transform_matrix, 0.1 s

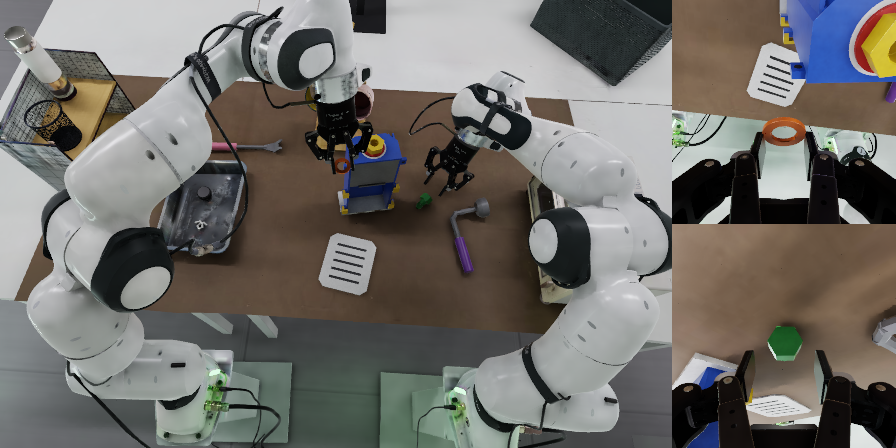R 545 -250 55, -39 35 -85, -67 -74 0, 51. L 429 17 318, -34 -13 -93, 21 -98 6, 36. Camera -40 12 1045, 41 1 -91, 6 -100 1
right matrix: 0.633 -0.670 -0.387 0.545 -0.569 -0.742 0.354 -0.250 -0.524 -0.004 -0.852 0.055; gripper: 0.051
left matrix: 0.916 0.209 -0.341 0.429 0.174 -0.976 -0.130 0.017 -0.360 0.060 -0.931 0.318; gripper: 0.036

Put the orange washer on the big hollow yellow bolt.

right matrix: 0.615 -0.677 -0.406 0.547 -0.570 -0.736 0.364 -0.251 -0.545 0.007 -0.838 0.050
left matrix: 0.847 0.392 -0.358 0.466 0.344 -0.919 -0.191 -0.007 -0.404 0.038 -0.914 0.328; gripper: 0.000
